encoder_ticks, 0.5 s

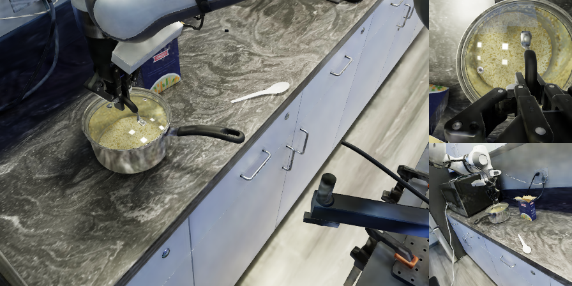R joints 16 42 4 -69 -3 111 17, 714 233 140, 0 0 -100, -2 100 0, 14. Camera 226 634 699, 38 -55 -75, -83 -56 0
2226,2529,2092,1267,2010,3311,2245,14

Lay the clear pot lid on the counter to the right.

2225,2519,2092,1257,2011,3311,2245,0
